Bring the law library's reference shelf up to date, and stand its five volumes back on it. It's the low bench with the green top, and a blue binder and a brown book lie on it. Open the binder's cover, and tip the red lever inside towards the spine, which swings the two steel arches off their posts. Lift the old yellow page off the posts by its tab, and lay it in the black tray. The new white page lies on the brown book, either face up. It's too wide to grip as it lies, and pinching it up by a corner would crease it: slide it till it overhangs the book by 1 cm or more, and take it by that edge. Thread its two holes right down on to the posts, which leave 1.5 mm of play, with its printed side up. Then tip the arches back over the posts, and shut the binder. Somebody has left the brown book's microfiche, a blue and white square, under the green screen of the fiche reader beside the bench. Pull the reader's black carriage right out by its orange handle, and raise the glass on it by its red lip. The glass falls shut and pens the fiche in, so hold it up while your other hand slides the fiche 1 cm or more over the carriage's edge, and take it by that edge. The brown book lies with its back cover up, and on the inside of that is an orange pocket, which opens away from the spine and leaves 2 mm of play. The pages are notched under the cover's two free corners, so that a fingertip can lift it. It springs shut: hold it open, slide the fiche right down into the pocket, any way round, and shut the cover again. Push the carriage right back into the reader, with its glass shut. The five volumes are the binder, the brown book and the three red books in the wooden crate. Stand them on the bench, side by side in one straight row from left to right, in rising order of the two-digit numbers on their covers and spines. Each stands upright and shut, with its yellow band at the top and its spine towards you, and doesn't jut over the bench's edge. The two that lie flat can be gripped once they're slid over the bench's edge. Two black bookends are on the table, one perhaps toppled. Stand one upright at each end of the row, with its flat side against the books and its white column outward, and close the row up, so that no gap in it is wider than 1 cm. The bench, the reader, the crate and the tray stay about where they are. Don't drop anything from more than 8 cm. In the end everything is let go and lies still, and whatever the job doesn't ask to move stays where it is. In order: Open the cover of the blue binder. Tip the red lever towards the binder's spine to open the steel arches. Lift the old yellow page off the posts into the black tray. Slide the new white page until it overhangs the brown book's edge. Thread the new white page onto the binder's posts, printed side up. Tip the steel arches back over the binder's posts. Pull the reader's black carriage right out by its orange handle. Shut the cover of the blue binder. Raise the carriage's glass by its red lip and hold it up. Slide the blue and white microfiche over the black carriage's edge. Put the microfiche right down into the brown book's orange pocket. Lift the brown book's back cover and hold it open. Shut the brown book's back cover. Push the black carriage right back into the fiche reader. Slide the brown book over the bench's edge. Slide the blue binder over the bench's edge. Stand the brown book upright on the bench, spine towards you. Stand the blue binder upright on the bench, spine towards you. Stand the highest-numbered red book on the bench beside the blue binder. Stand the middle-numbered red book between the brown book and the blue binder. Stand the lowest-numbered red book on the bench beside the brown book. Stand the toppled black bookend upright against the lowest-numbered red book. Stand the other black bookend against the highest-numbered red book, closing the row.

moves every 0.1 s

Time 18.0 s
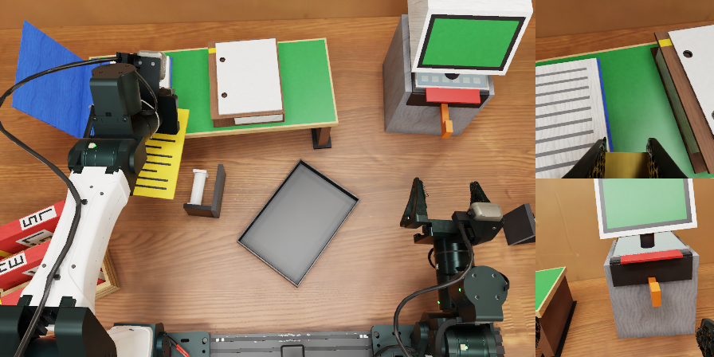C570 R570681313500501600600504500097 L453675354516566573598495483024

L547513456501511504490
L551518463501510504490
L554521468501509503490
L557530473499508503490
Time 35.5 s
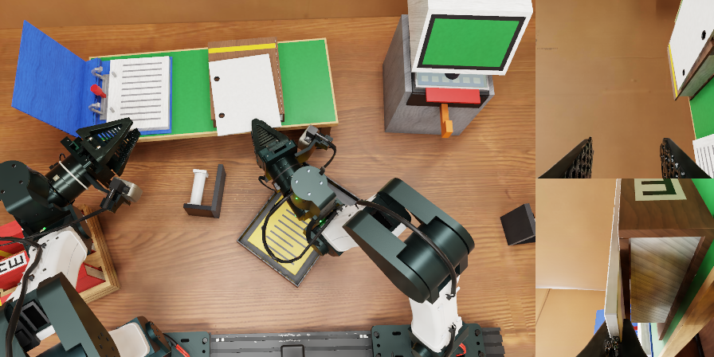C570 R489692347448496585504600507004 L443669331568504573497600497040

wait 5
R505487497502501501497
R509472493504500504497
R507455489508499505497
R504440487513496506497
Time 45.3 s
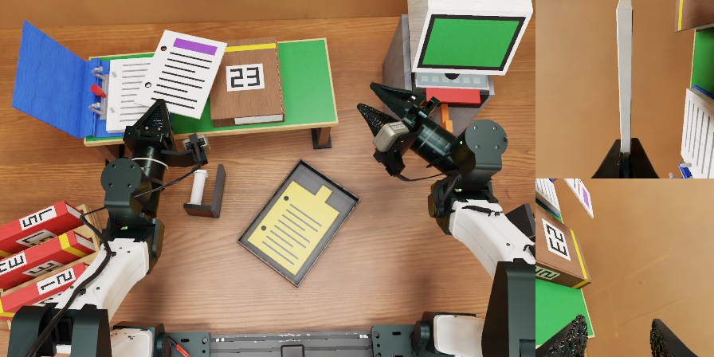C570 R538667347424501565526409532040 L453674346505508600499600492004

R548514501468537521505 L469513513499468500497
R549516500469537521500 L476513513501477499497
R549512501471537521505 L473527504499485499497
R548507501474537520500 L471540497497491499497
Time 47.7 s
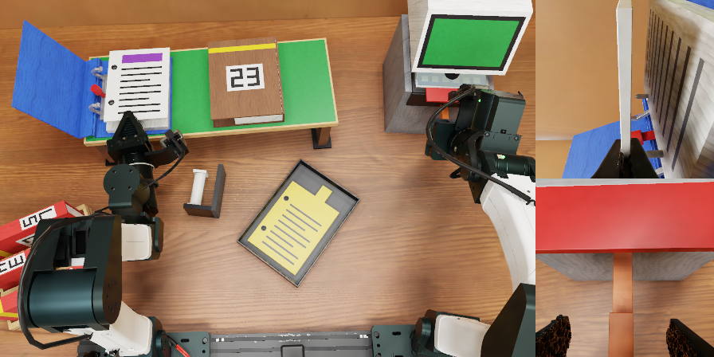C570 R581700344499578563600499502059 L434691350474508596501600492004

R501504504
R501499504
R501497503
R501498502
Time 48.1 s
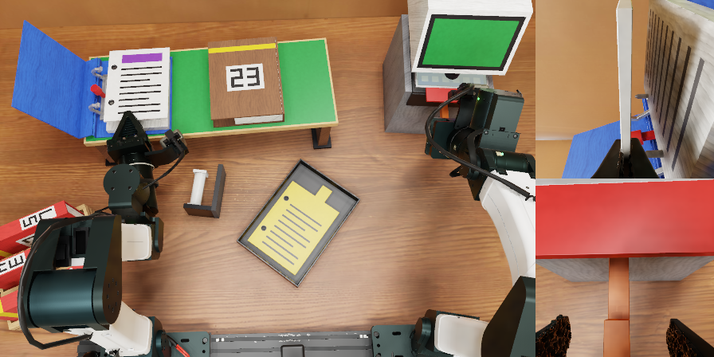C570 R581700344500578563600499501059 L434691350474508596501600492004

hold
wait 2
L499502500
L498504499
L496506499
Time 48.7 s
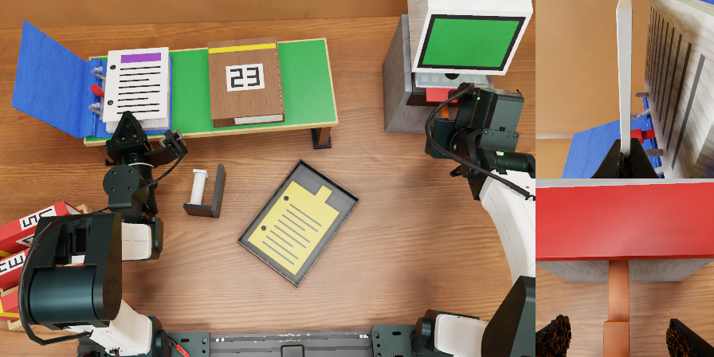C570 R581700344500578563600499501059 L434691350473507596501600493004

L495506498
L497504499
hold
L502501500
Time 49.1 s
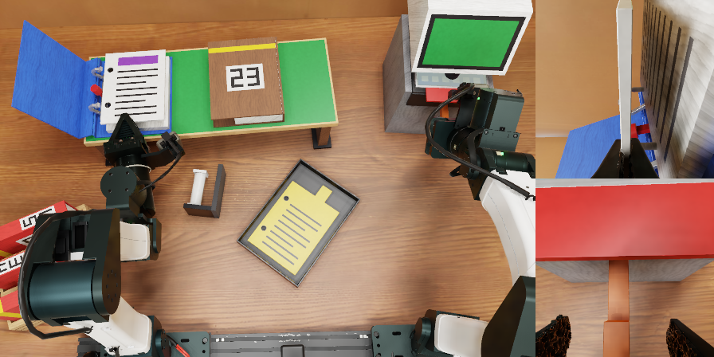C570 R581700344500578563600499501059 L432693349473508596501600492004

hold
hold
hold
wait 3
L500502500
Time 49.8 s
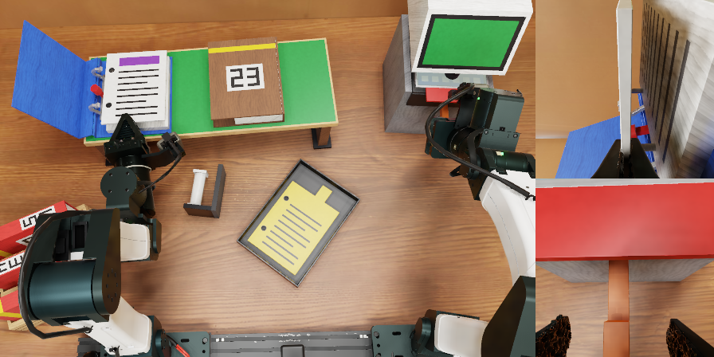C570 R581700344500578563600499501059 L432693349474508596501600492004

L500505500499500500497
L500507500
L500507500498500500497
L500506500
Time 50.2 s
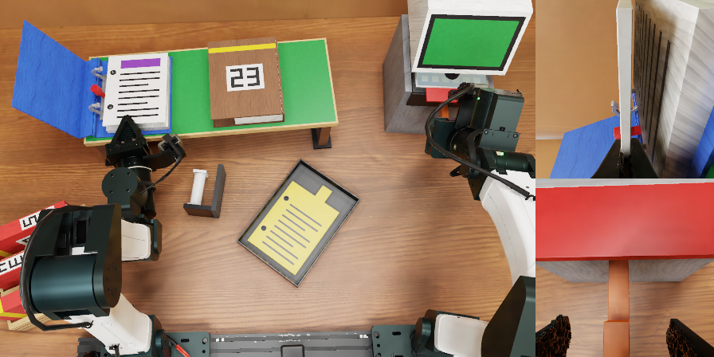C570 R581700344500578563600499501059 L432695349474509596501600491004

L500505501498500500497
L500504501
hold
hold
hold
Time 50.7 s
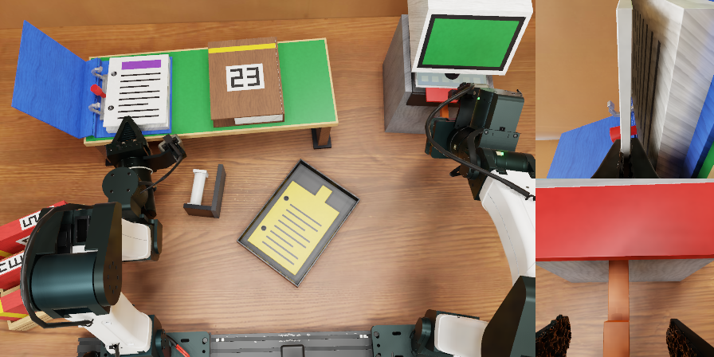C570 R581700344500578563600499501059 L432696349474510596501599490004

L503494500501500500514
L506486500504500500506
L506484500504500500511
L504485499504500500505
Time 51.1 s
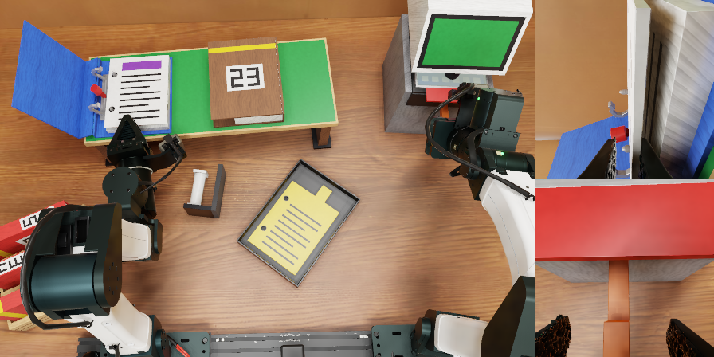C570 R581700344500578563600499501059 L432695349474510596501600490015

L505484490504500500505
L505485481504500500500
L504481473504500500500
L503476470505499500500
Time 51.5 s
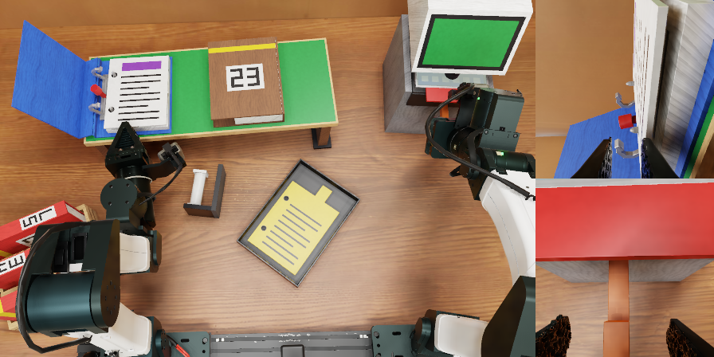C570 R581700344500578563600499501059 L433692343474508596501600492018

L498458482505496496500
L493446494504493492500
L491445507505489481500
L491449516506486472500
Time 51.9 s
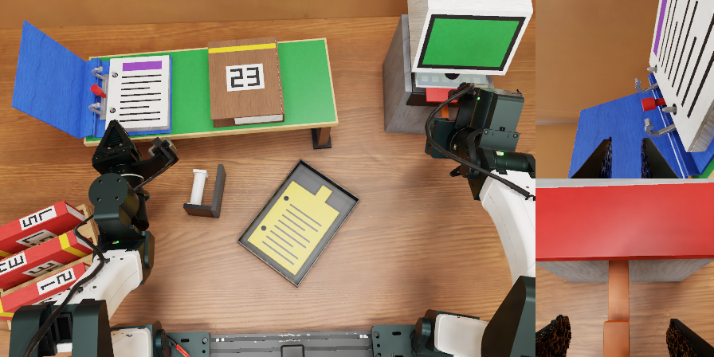C570 R581700344500578563600499501059 L431683341469517594512598487018

L492475522500484463509
L491489524498482458509
L488488526498480454509
L486489527498479452505
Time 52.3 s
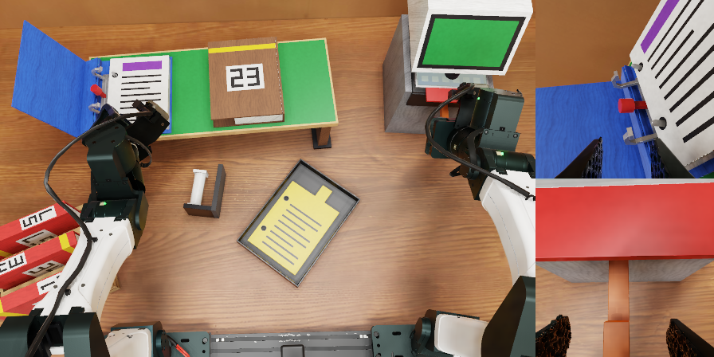C570 R581700344500578563600499501059 L429683348465544583553582478030

L487487527499478452507
L487486528499477452505
L490488529498478451507
L492488529498478451505
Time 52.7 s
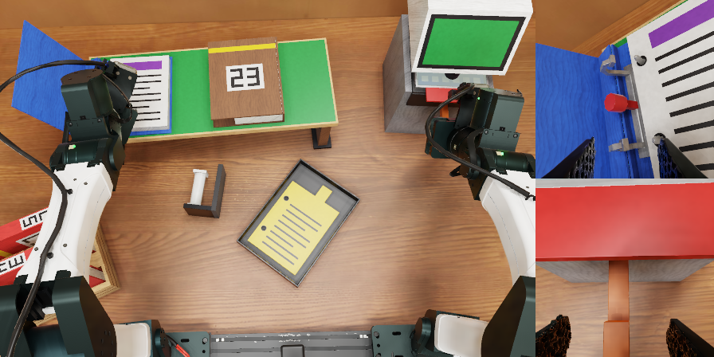C570 R581700344500578563600499501059 L423682356473569567588546488039

L490488527498477454508
L488489526496476457506
L487495523497479466505
L486501522499482474500
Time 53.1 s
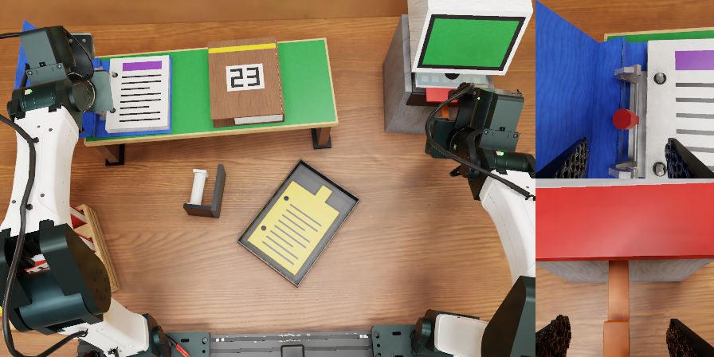C570 R581700344500578563600499501059 L417681362487582555599510508046

L493517516500489484500
L496529514500494491500
L499527510500498496500
L500527504498499498500
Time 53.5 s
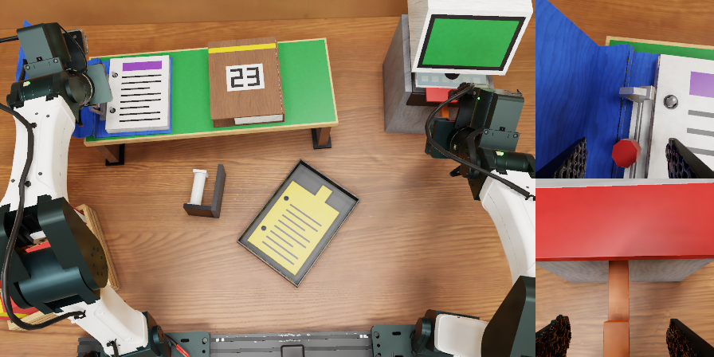C570 R581700344500578563600499501059 L414688368493583555598498517047

L500518501
L500511499
L500507499
L500506498
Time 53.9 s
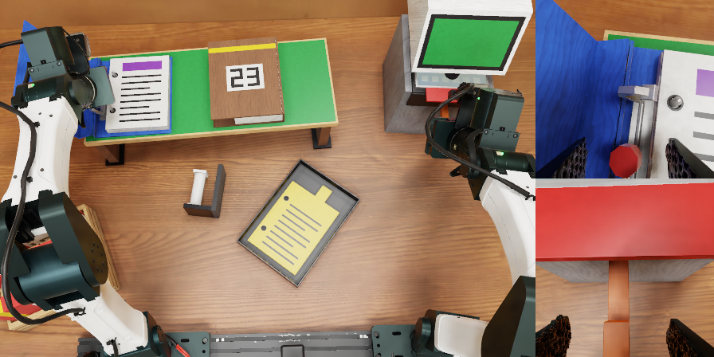C570 R581700344500578563600499501059 L414690368493583555598497518047

L500506498
L500506499
L500505499
L500504499
L500503499
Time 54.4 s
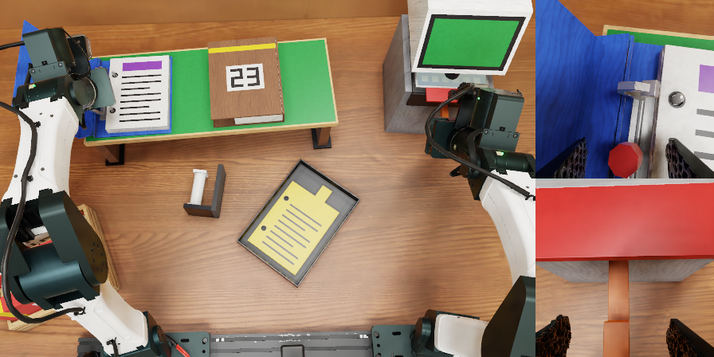C570 R581700344500578563600499501059 L414691368493584554598497518047

hold
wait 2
L509497501
L518493502501500502500
L525496502
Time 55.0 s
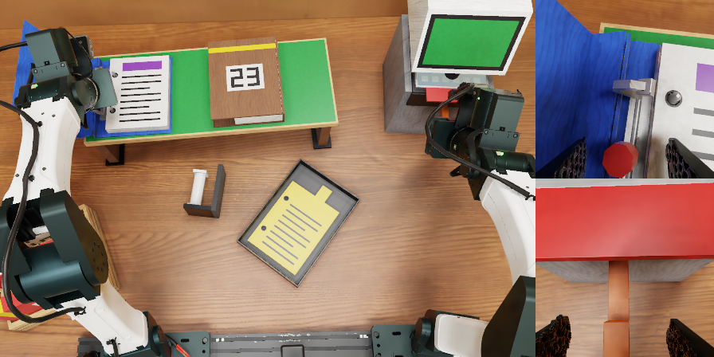C570 R581700344500578563600499501059 L416692368493584554598497518047

L531499502500501501500
L522497501
L518496500501500498500
L513495499
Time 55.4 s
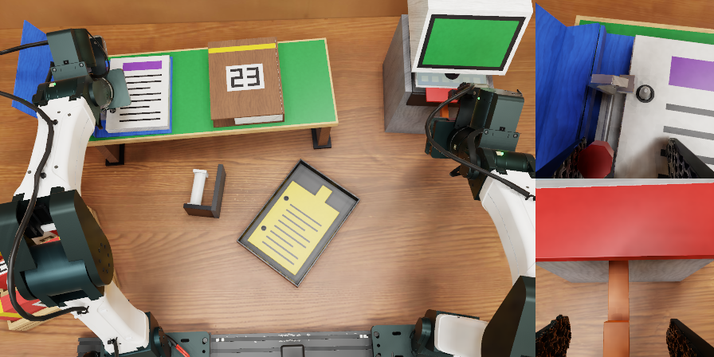C570 R581700344500578563600499501060 L420693368491585553598498519047

L512495499
L511495499
L512495499
L512495499
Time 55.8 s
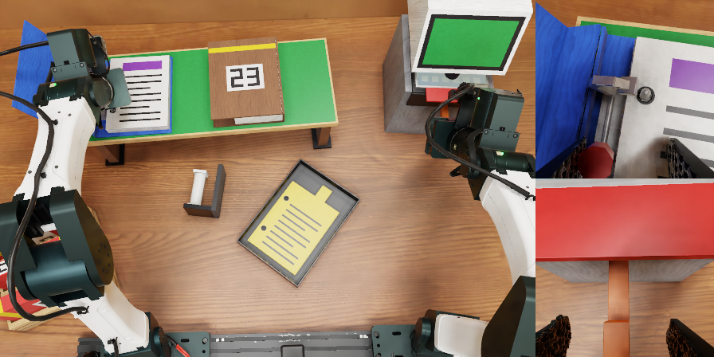C570 R581700344500578563600499501060 L420693368491584553598498520047

L512494499
L511495499
L509494498
L506494499
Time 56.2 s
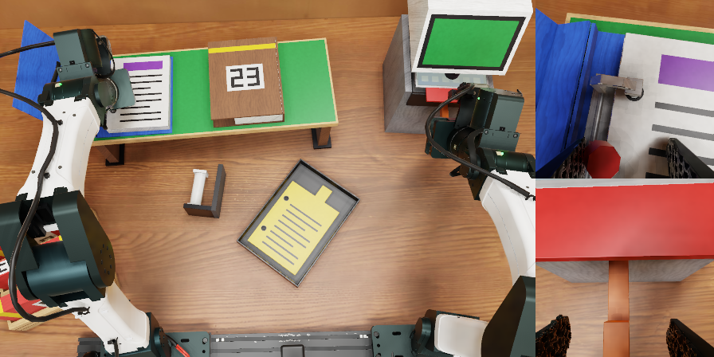C570 R581700344500578563600499501060 L422694368491585553598498519048

L503494499
L502494500
L501494501
L500495501
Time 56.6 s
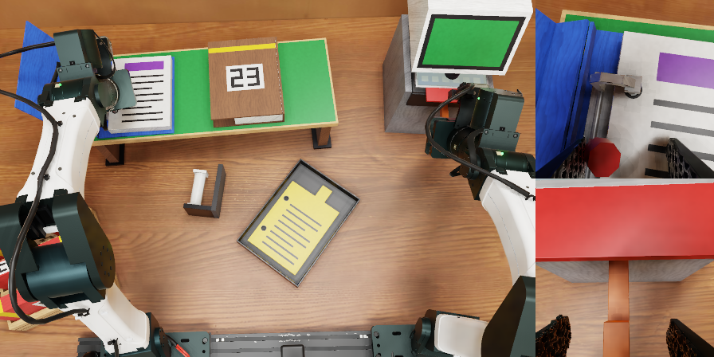C570 R581700344500578563600499501060 L423693368493585553598497518048

L499495502
L499496502
L499496502
L498496502
L498497501
L498497501
L498497501
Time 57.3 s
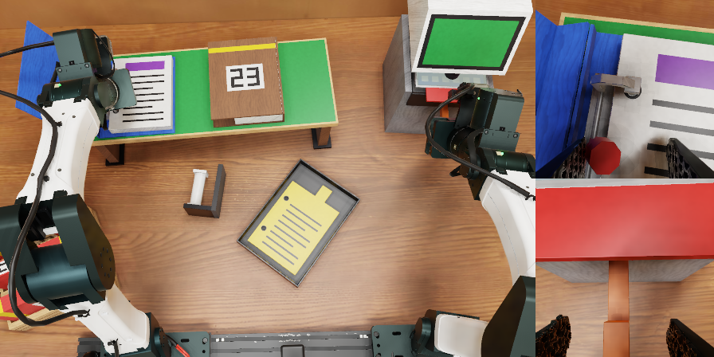C570 R581700344500578563600499501060 L424692368494584553598496518048

L498498501
L498499501
L498499501
L498499501
L498499501
L498499501
L498499501
L498499501
L498499501
L498499501
L497482501502502498500
L496464500504503495500
L497458489510506491500
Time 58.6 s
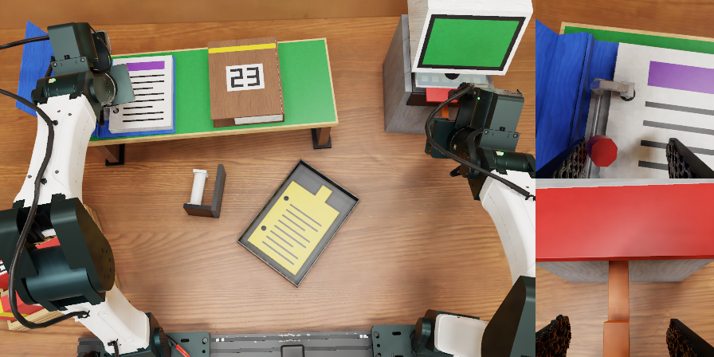C570 R581700344500578563600499501060 L424687368496583555598493516048

L495460478515508488500
L491478463521509486494
L490500453525511484494
L490517446524512482493
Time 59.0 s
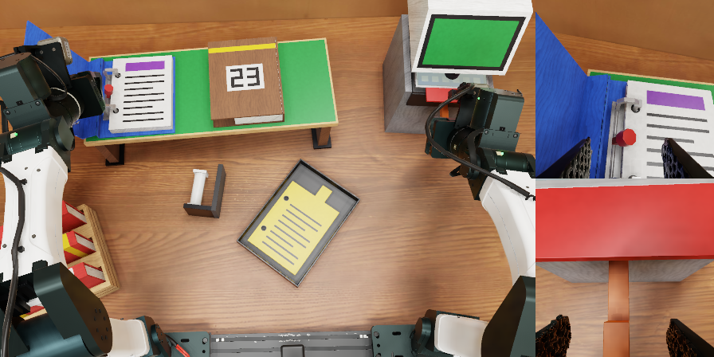C570 R581700344500578563600499501060 L418672360505563578598482508042

L493522443524513480500
L493521444524512479494
L493522443523512478500
L483526448521507480494
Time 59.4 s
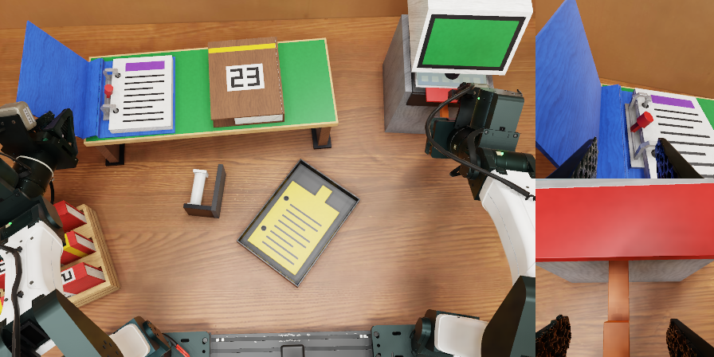C570 R581700344500578563600499501060 L407672340514524596596473492034

L475531452519503482500
L474529476510503484500
L477529498502504483500
L491519509499505487500
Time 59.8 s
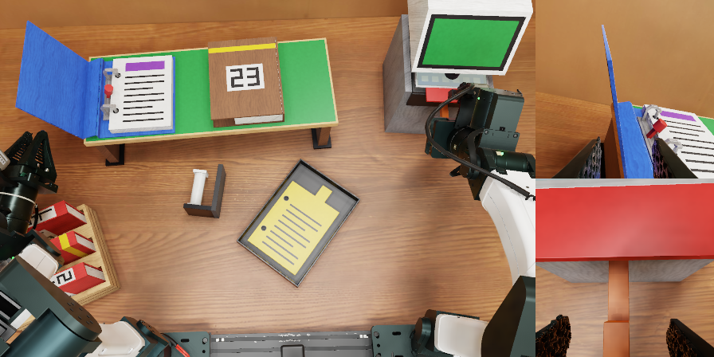C570 R581700345500578563600499501060 L397675334516504599594469486031

L498510510498503491500
L501511505497502493500
L500512503497501495500
L500513502497501496500
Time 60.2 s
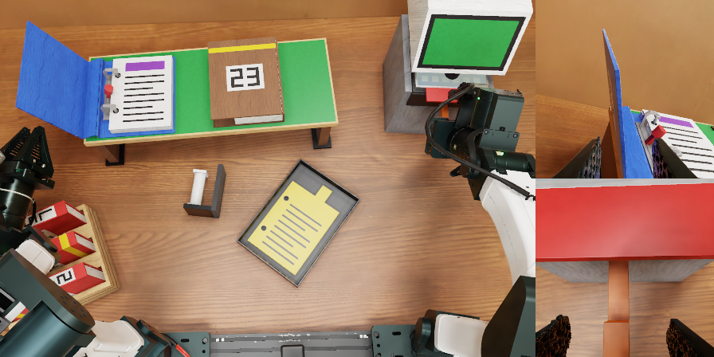C570 R581700345500578563600499501060 L397674335517503598593467485031

L500513502497501496500
L500513502497501496500
L500513502497501496500
L500511502497501496500
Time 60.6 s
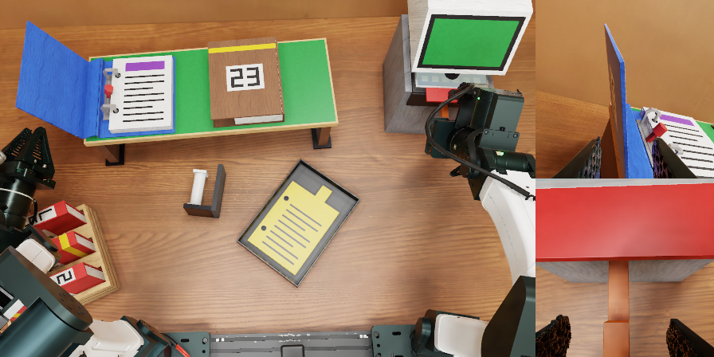C570 R581700345500578563600499501060 L397676335518504598592465485031

L500508501498501498500
L500504500
L500502500
hold
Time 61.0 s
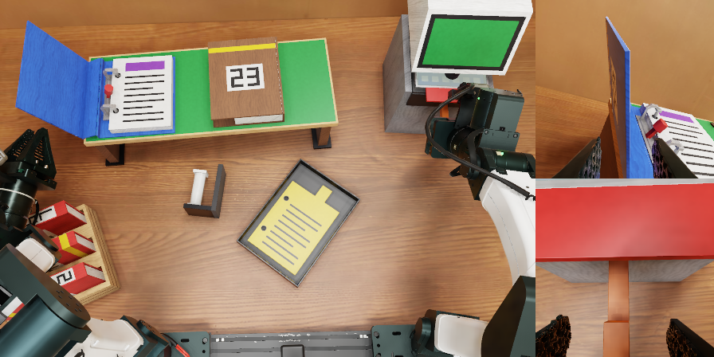C570 R581700345500578563600499501060 L397677336519505598592463485031

hold
hold
R502495498501500501483 L496501506500497500500
R505491495502501501483 L493501513500494500500
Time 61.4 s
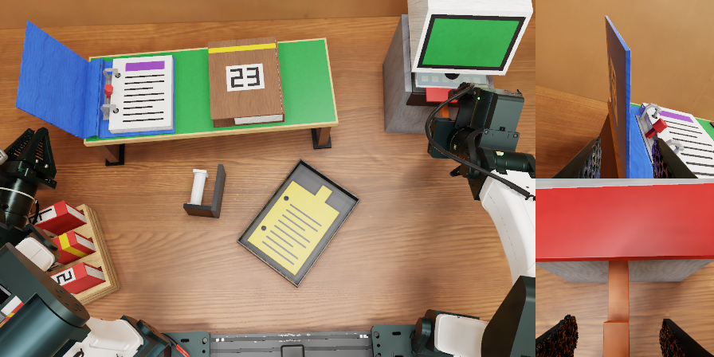C570 R581700344500578563600499501047 L397677337519505598591463484031

R504491495502501501475 L497501519500495500500
R502491495501500501483 L499499522500497500500
R499493495501499501474 L499497518501497502500
R499493497501499501481 L498497513501497504500
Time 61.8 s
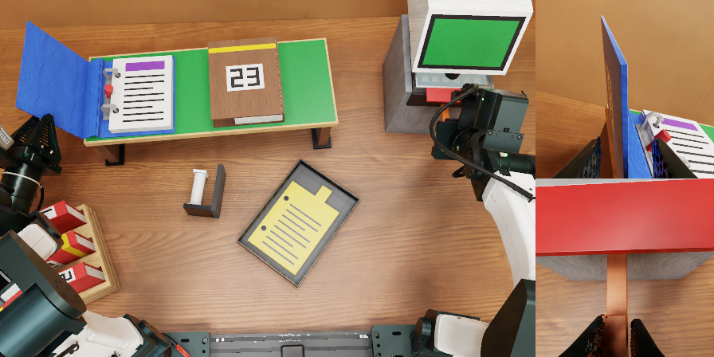C570 R581700344498578563600500502014 L398677343519505598592463484031

R501492498502500500492 L502494504501496511500
R503492497 L507490498501496519500
R502491488 L515485497501497530500
R500490479503501500500 L521477496502498539500
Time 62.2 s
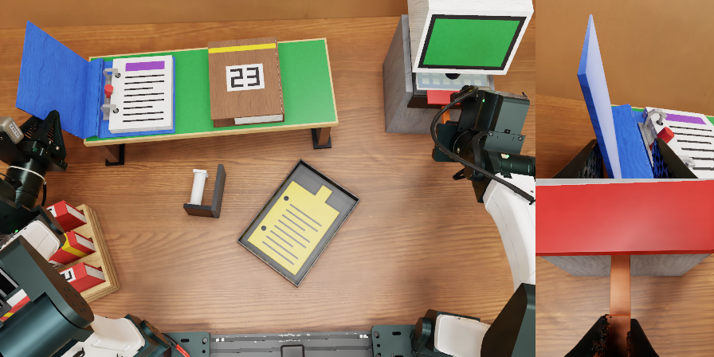C570 R581699341498579562600500503012 L402676344518510598596477485031

R499491469504501500490 L524482496501498544500
R498492464504501500490 L525487496501498546500
R497492462504501500504 L525494497500498547500
R497492462505501501500 L525498497500498548500
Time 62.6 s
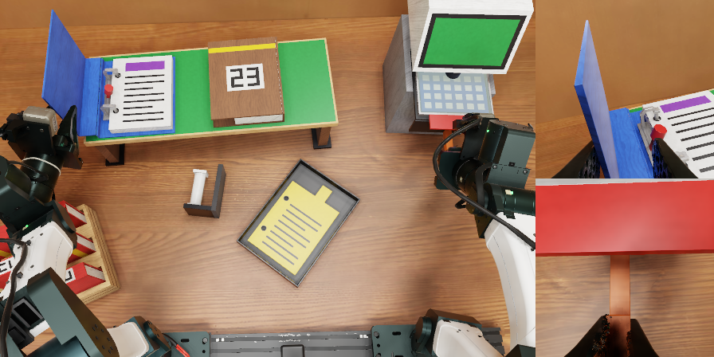C570 R581699328500579561600499502012 L412672345514517597597518483031

R496493463505501501500 L525503496499497548500
R496494465505501501500 L524508496498497547500
R496494469504501501500 L522512495498496547500
R497495472504500501500 L519516495497496546500
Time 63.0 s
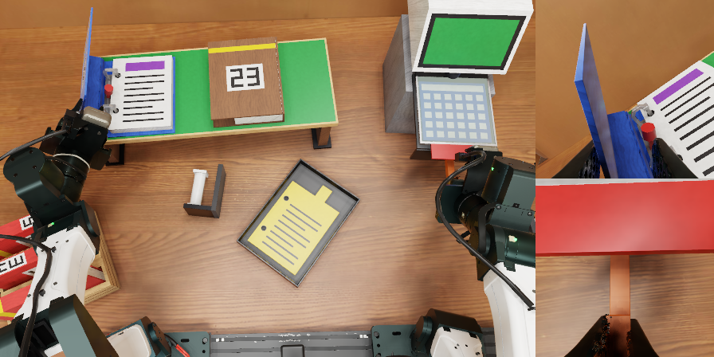C570 R580699315500579561600499502012 L422673346509523597582553480031

R498496477504500501500 L517524495496496546500
R498496481504500500500 L515530496495496546500
R498498488502500500500 L515531496496497544500
R498500493 L514531496496498543500
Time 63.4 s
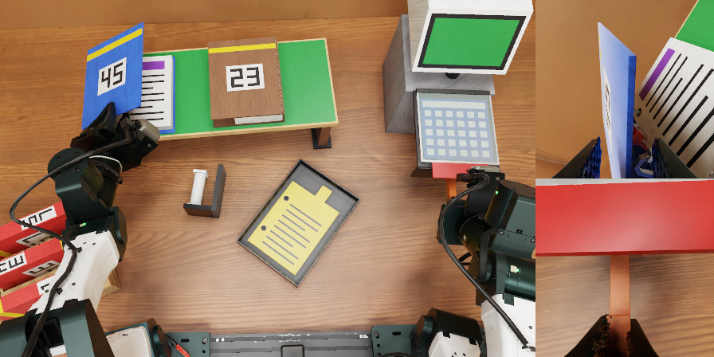C570 R579699307500579561600499502012 L433680346501526597551583477031

L511528496497498537500
L509520498499498533500
L506514498499499524500
L506513497498500517500
